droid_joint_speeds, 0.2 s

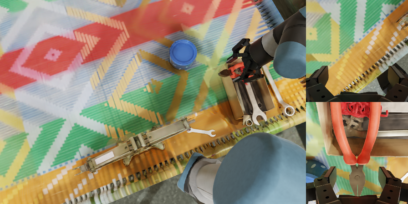R joints -232 -88 120 -105 -73 44, 391 -462 133, 5 41 -91, -99 13 0, 60. L joints -203 -117 116 -89 -91 19, 326 302 305, -1 -1 -100, -67 -74 2, 85. Camera 211 -94 888, 23 -9 -97, -37 -93 0

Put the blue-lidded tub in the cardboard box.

[0.00, -0.05, -0.06, 0.11, 0.00, 0.00, 0.29, 0.00, 0.00, 0.00, 0.00, 0.00, 0.00, 0.00]
